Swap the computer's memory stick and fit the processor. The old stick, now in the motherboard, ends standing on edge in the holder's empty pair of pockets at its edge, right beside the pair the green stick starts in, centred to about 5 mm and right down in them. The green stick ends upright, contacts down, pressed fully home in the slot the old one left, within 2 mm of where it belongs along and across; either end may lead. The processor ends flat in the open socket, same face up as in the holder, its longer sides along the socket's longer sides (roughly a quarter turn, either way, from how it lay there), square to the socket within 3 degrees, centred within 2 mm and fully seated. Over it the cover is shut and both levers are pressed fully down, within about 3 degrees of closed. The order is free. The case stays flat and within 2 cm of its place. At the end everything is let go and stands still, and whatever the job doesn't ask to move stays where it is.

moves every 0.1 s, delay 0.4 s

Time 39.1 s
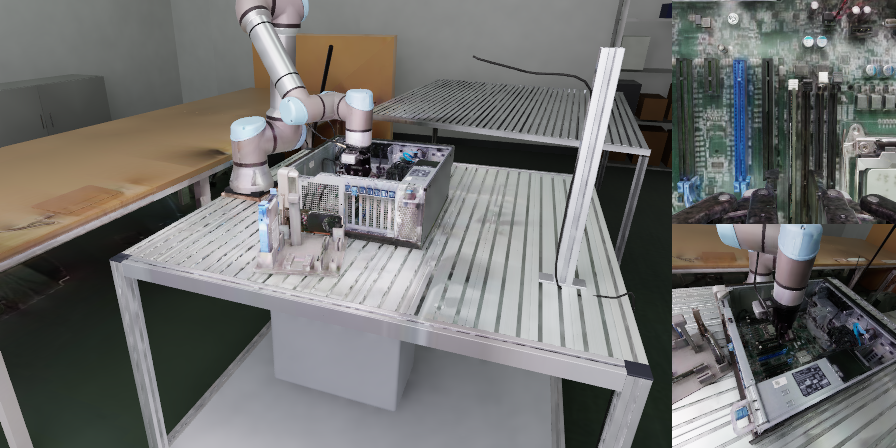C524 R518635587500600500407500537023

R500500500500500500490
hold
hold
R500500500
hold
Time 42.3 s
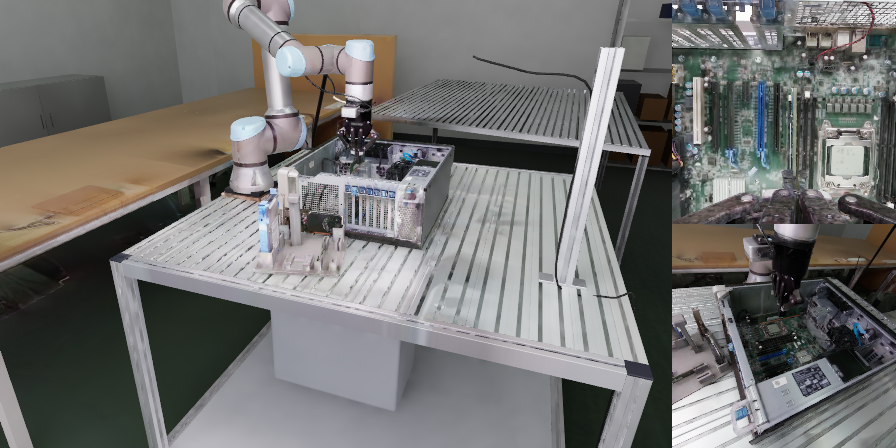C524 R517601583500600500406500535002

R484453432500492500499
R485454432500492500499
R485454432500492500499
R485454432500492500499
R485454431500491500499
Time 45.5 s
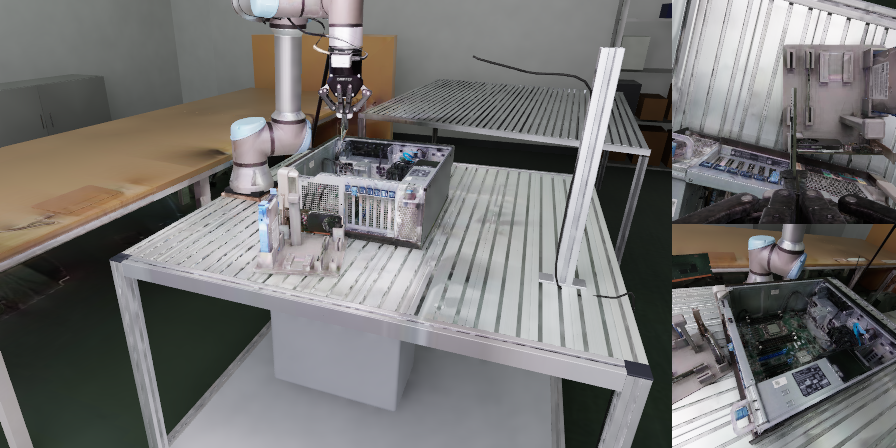C524 R507566532500600500401500513002

R490598478
R488601483
R487591489
R488577493
R491555497
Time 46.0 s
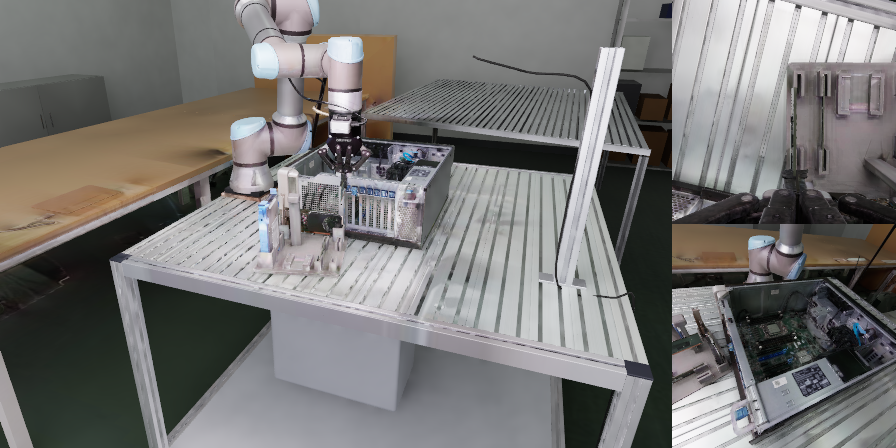C524 R506602518500600500401500513002

R493535499
R496519500
R497510500
R498506500
R498504500
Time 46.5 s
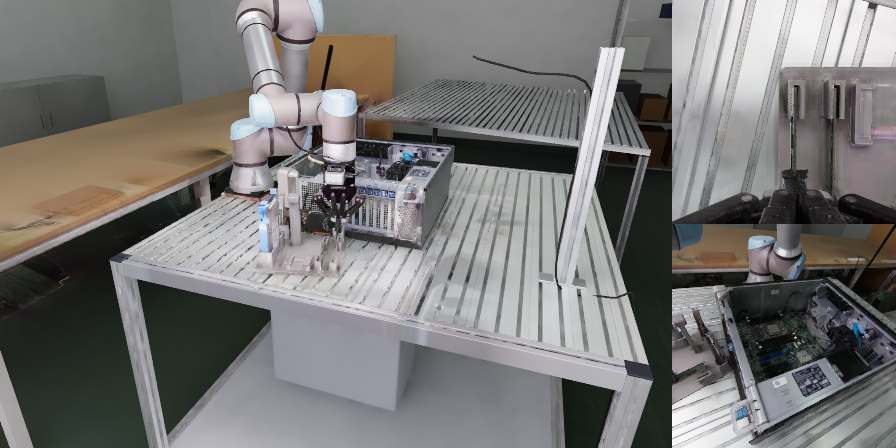C524 R503626514500600500401500513002

R498503500
hold
hold
hold
hold
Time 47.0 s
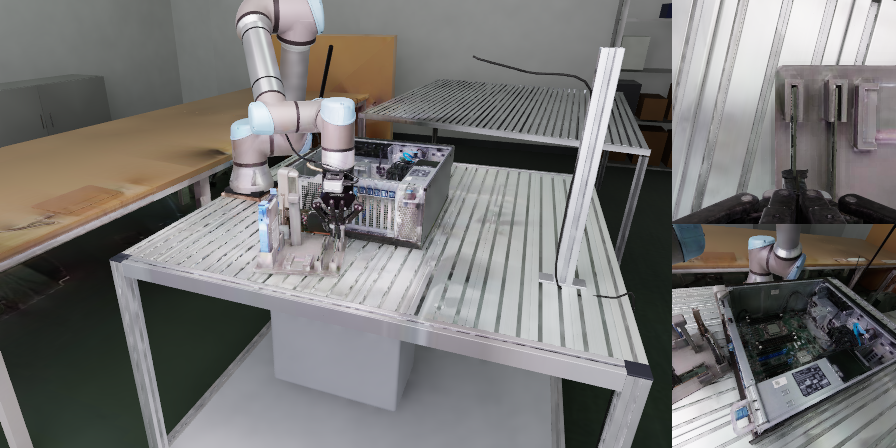C524 R502630514500600500401500513002

hold
R501500500
R501501500
R501502500
R500503500
R500503500
R500504500
R500504500
R500504500
R500504500
R500504500
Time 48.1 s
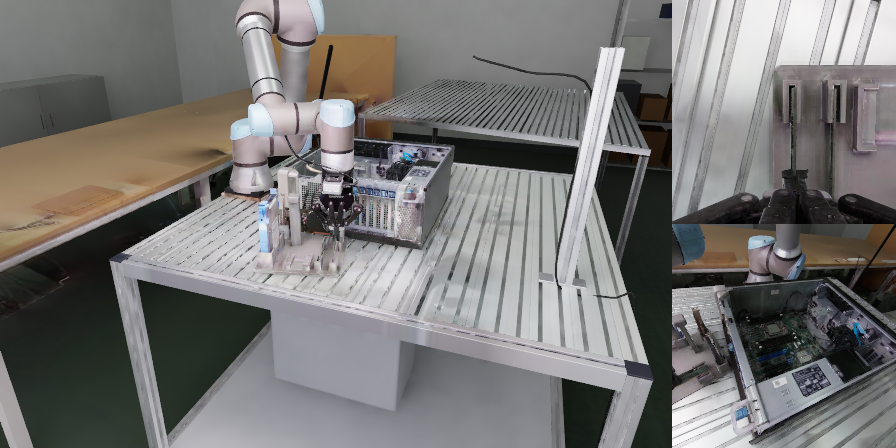C524 R502631514500600500401500513002

R500505500
R500505500
R500505500
R500505500
R500504500
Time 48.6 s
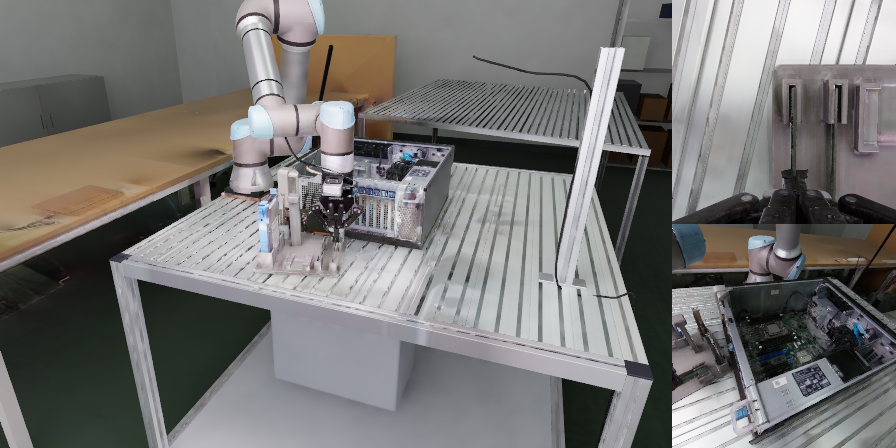C524 R502632514500600500401500513002

R500504500
R500504500
R500505500
R500505500
R500505500
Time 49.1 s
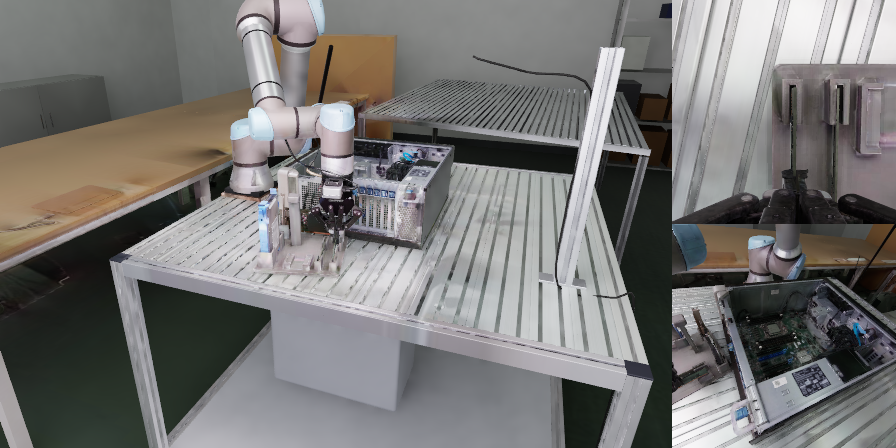C524 R502633514500600500401500513002

R500505500
R500504500
R500504500
R500504500
R500504500
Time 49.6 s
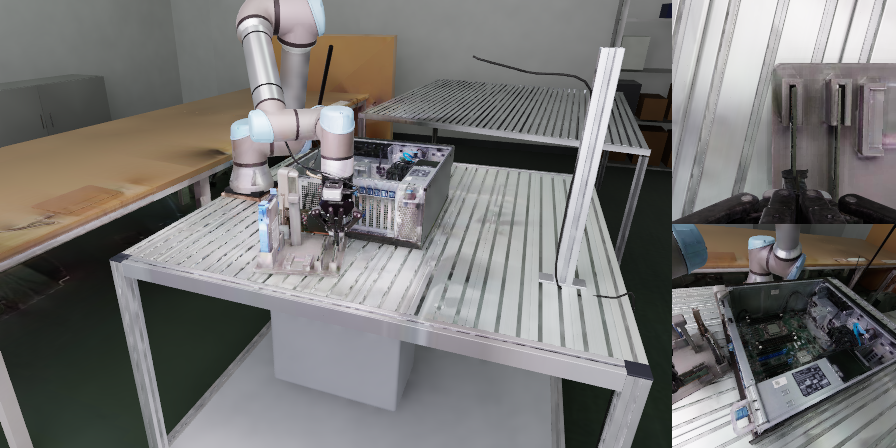C524 R502634514500600500401500513002

R500505500
R500505500
R500505500
R500505500
R500504500
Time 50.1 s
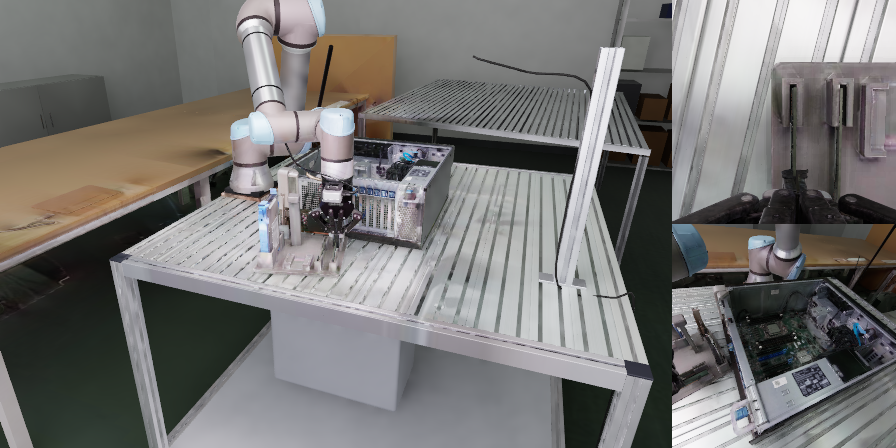C524 R502636514500600500401500513002

R500504500
R500504500
R500505500
R500505500
R501505500
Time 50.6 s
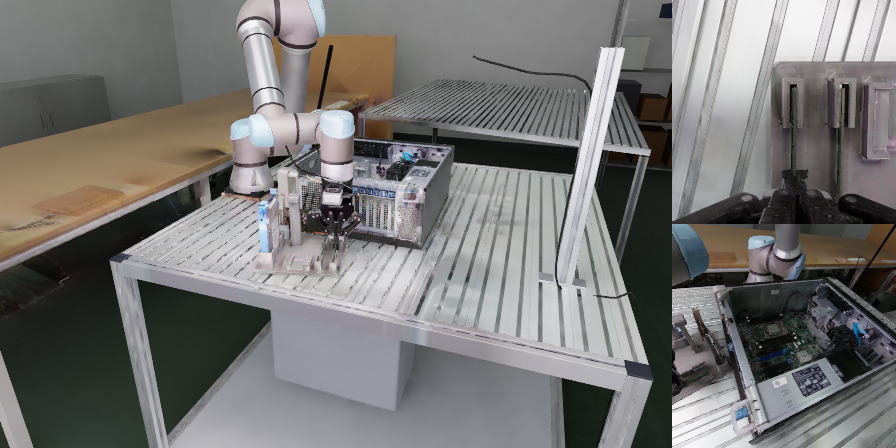C524 R502637514500600500401500513002

R501504500
R501504500
R500504500
R500504500
R500504500
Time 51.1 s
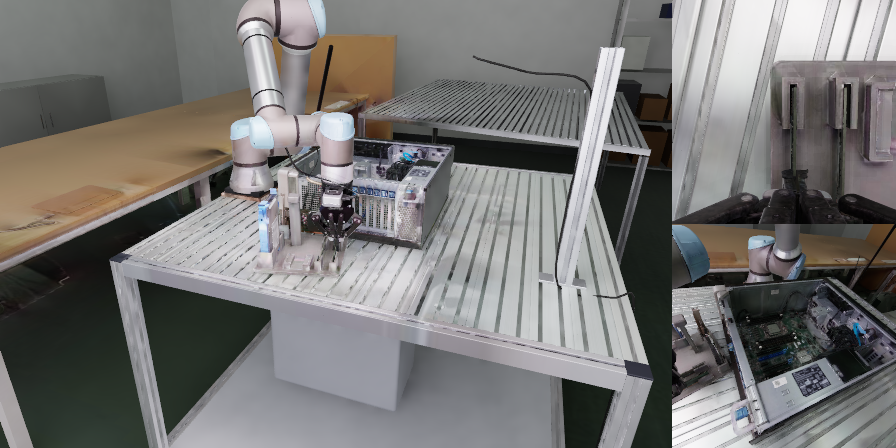C524 R502638514500600500401500513002

R500503500
R500502500
hold
hold
hold
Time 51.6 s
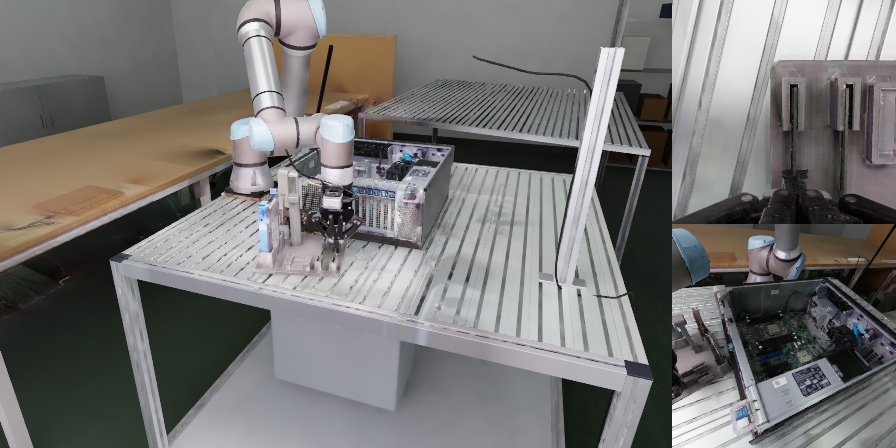C524 R502639514500600500401500513002

R501501500500500500521
R501500500500500500521
R501500500500500500521
R500500500500500500521
R500500500500500500509
hold
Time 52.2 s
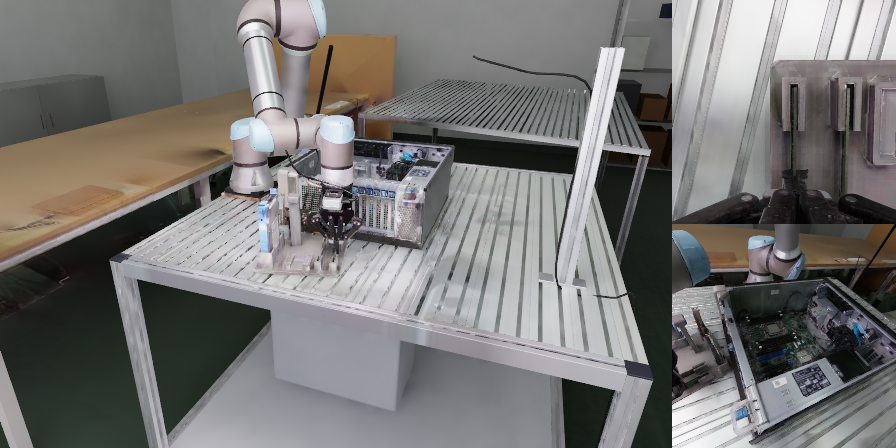C524 R502640514500600500401500513002

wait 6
R500491500
R500483500
R482470502
R465459503
R465465503
R471475504
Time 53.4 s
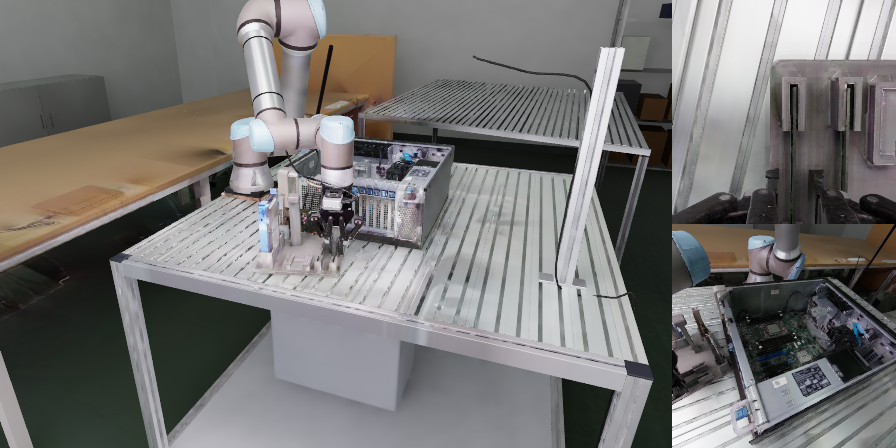C524 R502640514500600500401500513023

R482485503
R490492502
R495495501
R497497500
R499498500
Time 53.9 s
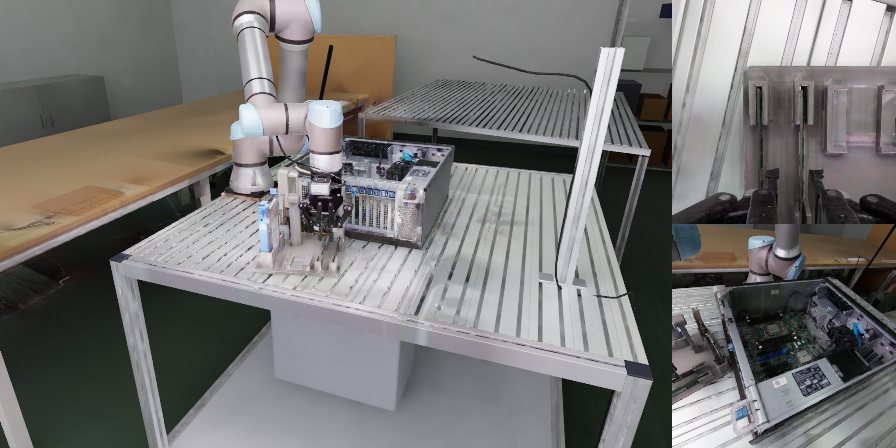C524 R495631515500600500401500513023

hold
hold
hold
hold
R501512499
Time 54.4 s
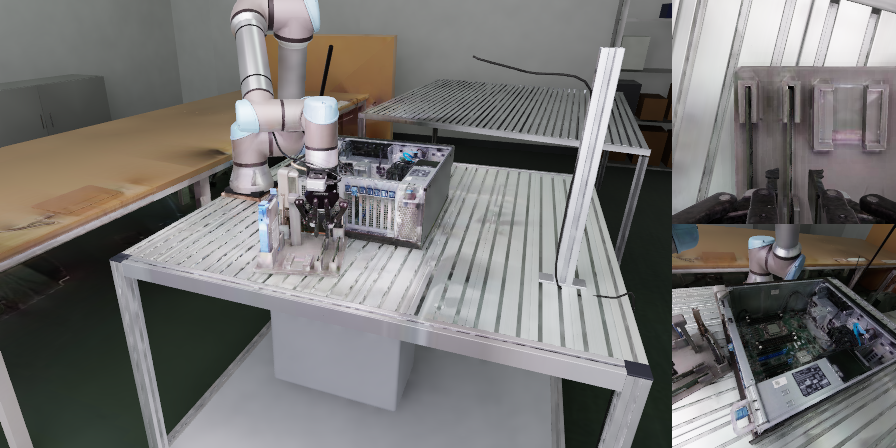C524 R493629515500600500401500513023

R501534499
R500545500
R500541501
R500529501
R500517501
R500510501
R501505501
R501504501
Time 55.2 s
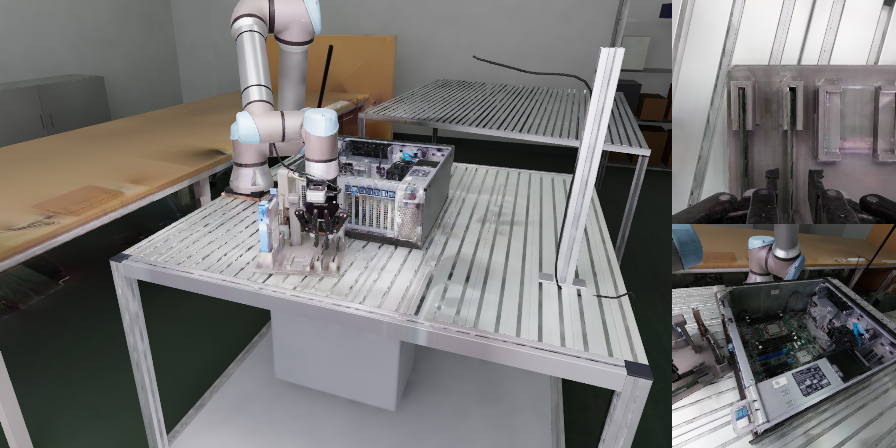C524 R493637515500600500401500513023

R501502501
hold
hold
hold
hold
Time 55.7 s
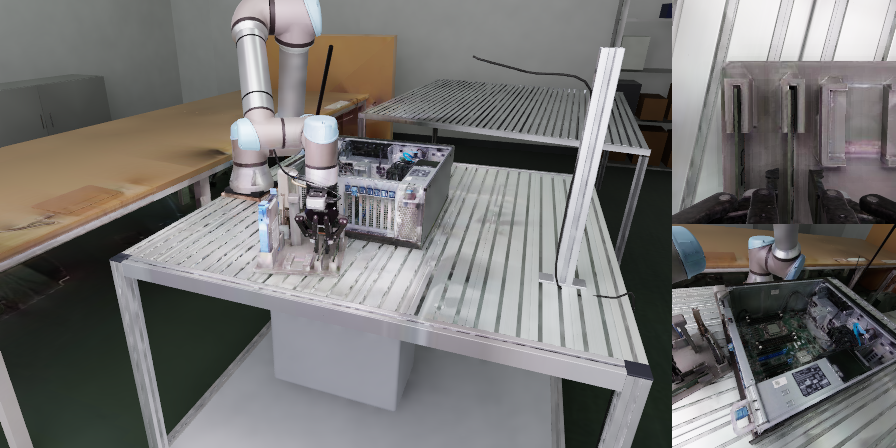C524 R493640515500600500401500513023

R500500500500500500478
R500500500500500500478
R500500500500500500478
R499500500
R499500500500500500490
R500500500
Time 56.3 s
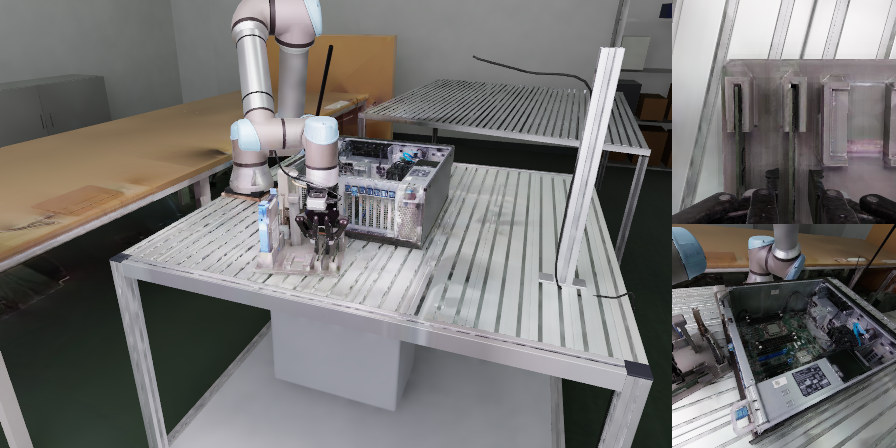C524 R493641515500600500401500513023

R500500500
R500500500
hold
hold
hold
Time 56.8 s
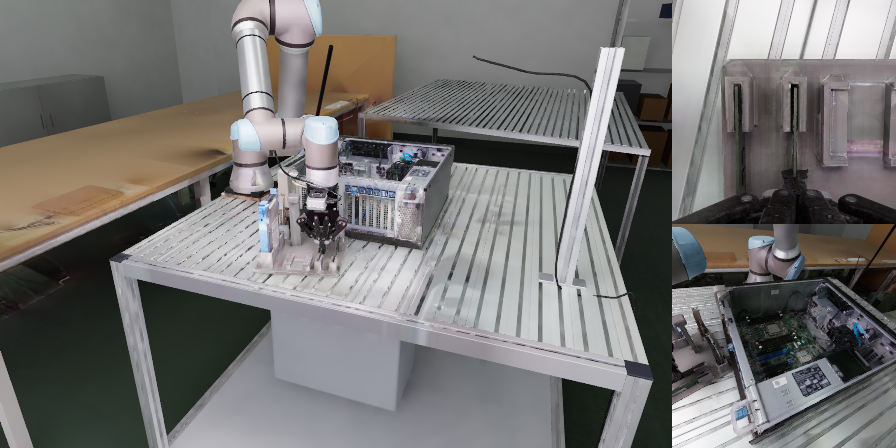C524 R493641515500600500401500513002

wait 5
R500498500
R500496500
R500491500
R500486499
R500476499
R500469498
R500451498
R500436498
R500423499
R500415500
R503412508500502499499
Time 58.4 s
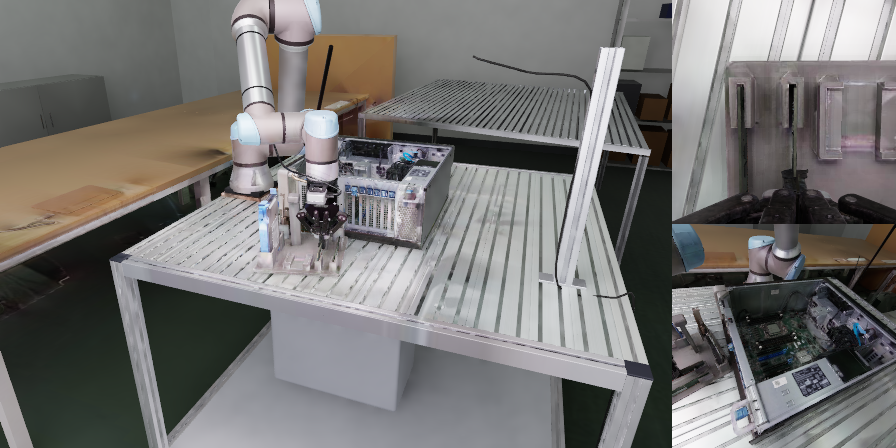C524 R493637516500600501401500513002

R506412516500504499499
R512419532501506499499
R517426545501507499499
R521435556501508499499
R523441563501508499499
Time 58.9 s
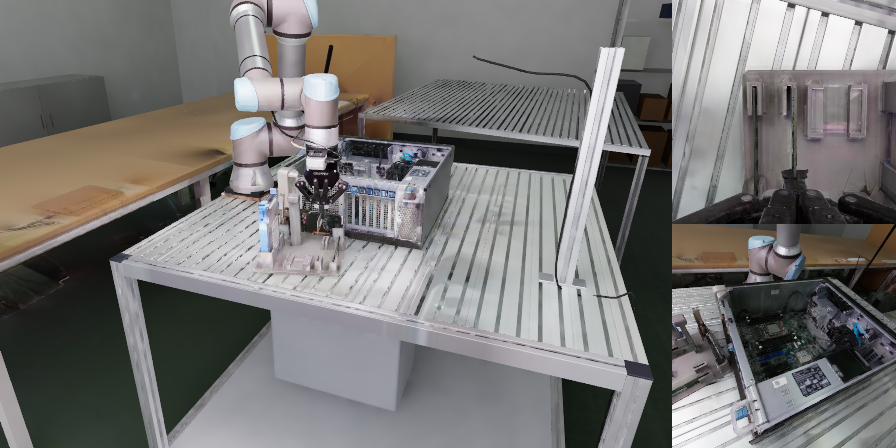C524 R493614516500600501401500514002

R524445567502508499499
R524447570502508500499
R525449572502508500499
R525449572502508500499
R525449572501508499499
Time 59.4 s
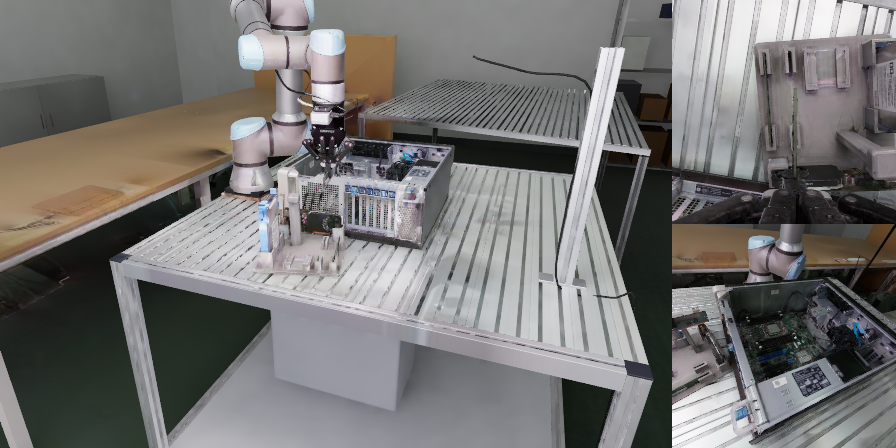C524 R498593529501600502402501521002

R525449571501509499499
R525449572501509499499
R525449572502509499499
R519460555501506499499
R513472537501504500499
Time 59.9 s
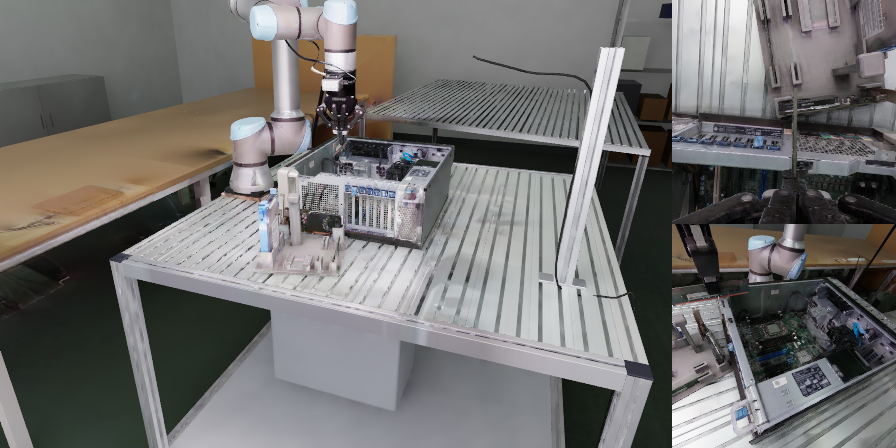C524 R505578551501600504404500529002

R507483521
R504491510
R502495505
R502497502
R501497501
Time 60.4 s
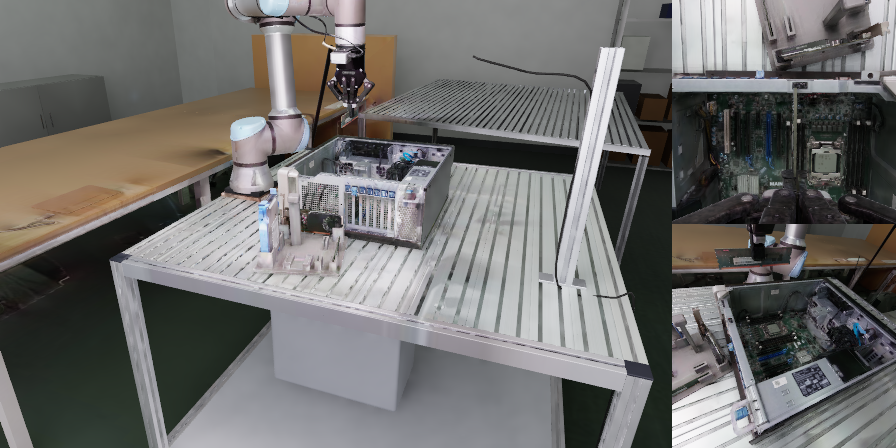C524 R512566569502600506407500536002

hold
hold
hold
hold
hold
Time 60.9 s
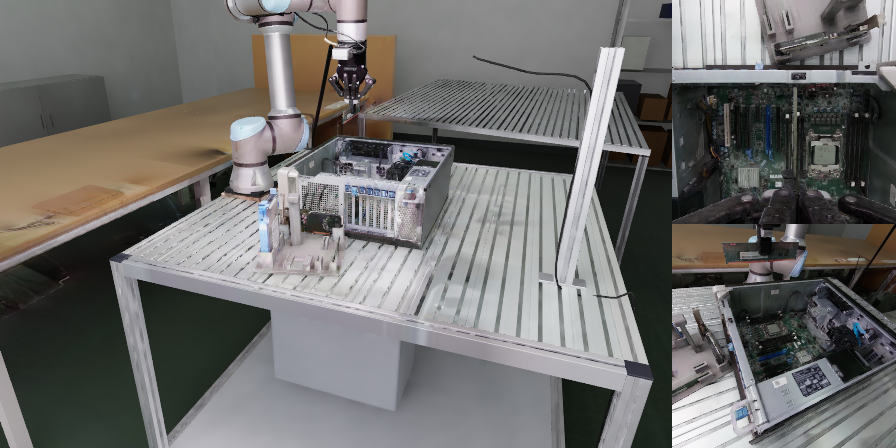C524 R513564571502600506407500537002

hold
R501507499
R505522498
R511545498
R517572501
R520596506
R521615515
R517627525
R512600523
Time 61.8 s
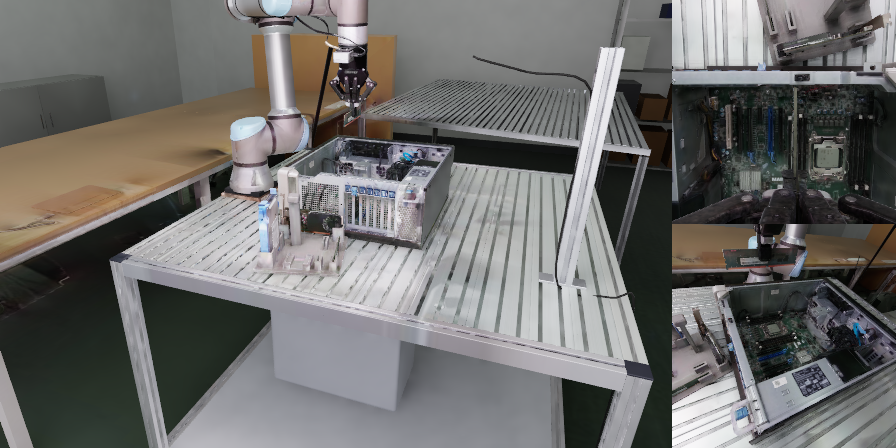C524 R513566570502600505407500537002

R507600531
R502596536
R498593541
R495584542
R494565535
